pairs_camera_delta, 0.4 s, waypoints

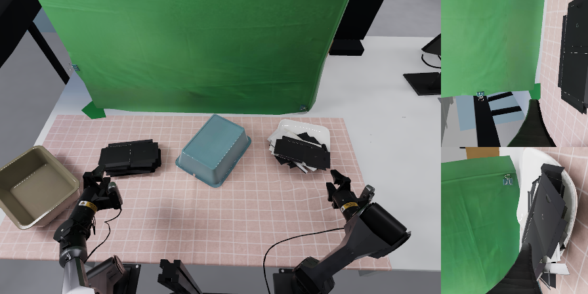R 415 119 939, -8 -62 78, 1 78 62, 61. L -379 90 824, 1 -63 78, 0 78 63, 49. Camera 941, 0 -56 -83

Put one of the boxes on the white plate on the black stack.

R: position x=+4 y=-42 z=+41 rotation rx=+0.5 ry=-0.3 rz=-0.4 grip=-1 | L: position x=+0 y=+0 z=+0 rotation rx=+0.1 ry=+0.0 rz=+0.0 grip=+1
